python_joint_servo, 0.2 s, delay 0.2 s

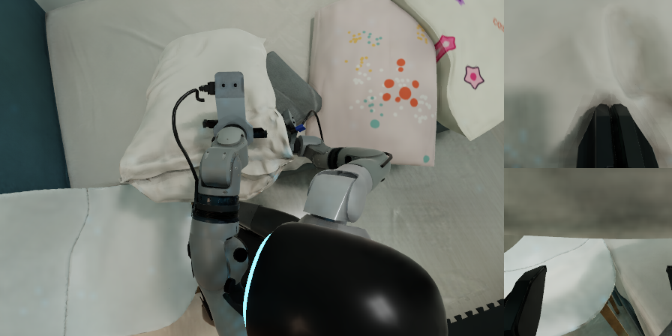R joints 28 -43 4 15 86 -38 63, 176 -281 646, 95 28 12, 31 -85 -44, 78. L joints -113 -20 -38 49 -75 58 12, 206 -284 782, 16 -74 -65, -96 -28 8, 0. Camera 105 -31 1261, 8 -29 -95, -96 -27 0
right.servo_j([0.484, -0.754, 0.078, 0.269, 1.498, -0.671, 1.092])
right.gripper.move(0.078)
left.servo_j([-1.970, -0.353, -0.659, 0.848, -1.317, 1.018, 0.213])
left.gripper.move(0.000)

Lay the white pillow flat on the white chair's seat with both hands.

right.servo_j([0.500, -0.765, 0.054, 0.241, 1.455, -0.722, 1.057])
left.servo_j([-1.935, -0.359, -0.679, 0.822, -1.320, 1.026, 0.231])
